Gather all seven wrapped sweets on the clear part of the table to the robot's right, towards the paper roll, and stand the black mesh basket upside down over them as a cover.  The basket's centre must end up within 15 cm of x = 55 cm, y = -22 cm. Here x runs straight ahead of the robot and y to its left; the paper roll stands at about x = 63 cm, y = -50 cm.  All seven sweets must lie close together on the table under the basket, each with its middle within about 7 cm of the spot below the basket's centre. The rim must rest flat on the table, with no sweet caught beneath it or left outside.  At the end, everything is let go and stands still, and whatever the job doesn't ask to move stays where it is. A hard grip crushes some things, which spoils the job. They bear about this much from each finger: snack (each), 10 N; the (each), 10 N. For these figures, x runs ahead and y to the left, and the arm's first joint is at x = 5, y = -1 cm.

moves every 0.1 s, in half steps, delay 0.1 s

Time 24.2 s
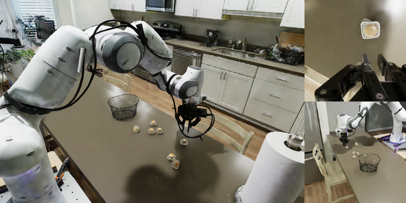C529 R549653448499600499401499517022e469530382

R504580501
R509558506
R512534507
R511512509504500495500
R511500509504500495500
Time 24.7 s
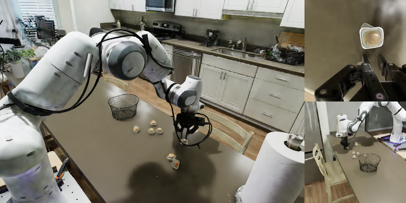C529 R548663448497600498401498517022e471534384

R510498506504500495500
R509498506
R506500502
hold
hold
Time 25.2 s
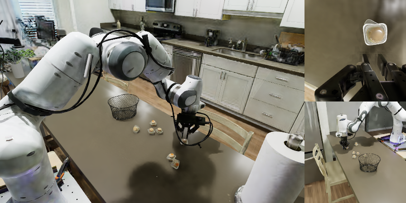C529 R550662449499600500401499517022e471534384

R499504497
R497502497
R496502499
R496500499
R496500499
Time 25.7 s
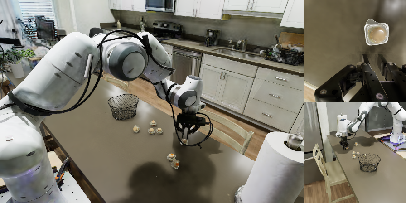C529 R550663449500600500401500517022e471534384

R496500499
hold
hold
hold
R498496499
R498496499
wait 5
R497492486
R494486472
R489486448
R485486429
R480488401
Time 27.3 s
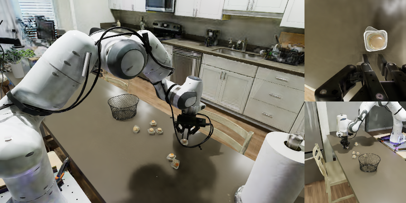C529 R549662444500600500401500517022e471531381

R473490381
R469492364
R465492357
R463492362
R464490371
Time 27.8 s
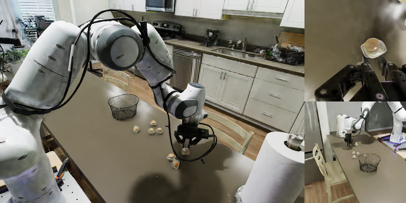C529 R546662420499600500401499517022e469522372

R470492399
R476496426
R486496460
R494496483
R499494497
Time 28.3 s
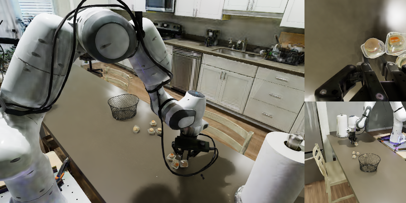C529 R542662405499600500401499517022e467516366

R504494501
R506494502
R506496502
R506496502
R504498501
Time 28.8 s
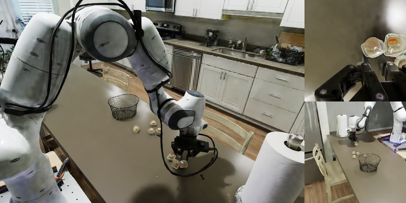C529 R541662405500600500401500516022e467516365

R504498501
hold
hold
hold
R504478506
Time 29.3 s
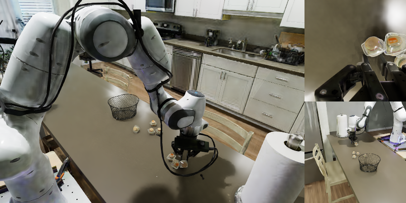C529 R541661405500600500401499517022e466515365

R504454512498498499500
R483424536498482499500
R458404556497468501500
R416426580497454503500
R382456595497448503500
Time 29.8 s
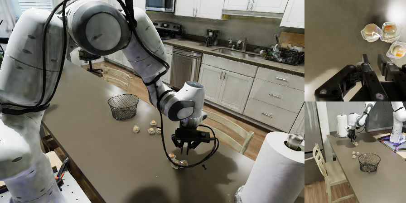C529 R539650414501600502400501505022e461511366

R360486596495446502500
R353504596493444501500
R359508594494444500500
R364506596496444499500
R370504598498444499500
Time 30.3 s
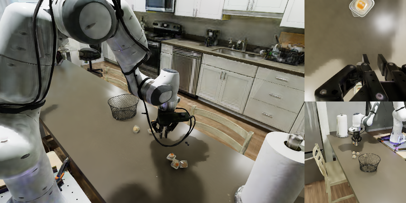C529 R515649433499600500404499474022e453507370

R372504599499442497500
R375504601499442497500
R375504601499444497500
R382506601499446497500
R387510599499448497500
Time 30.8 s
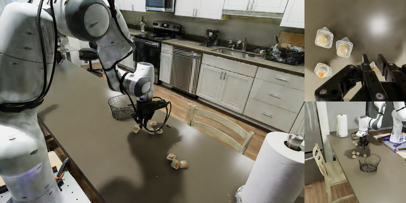C529 R486649455499600500421499438022e446507376

R414512584499456497500
R439514570498466499500
R473514545498480499500
R498514527498488499500
R509512515496494500500
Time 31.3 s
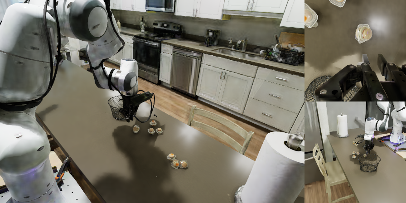C529 R472649466500600501435501424022e443508380

R513512512
R511510511
R511510509
R510508508
R504506506
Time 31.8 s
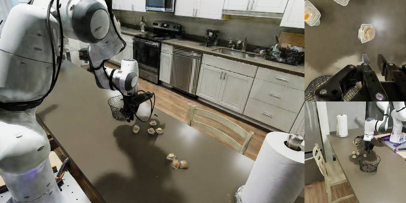C529 R473650467500600500437500423022e444509381

R500504504
hold
hold
R498496499
R499496497
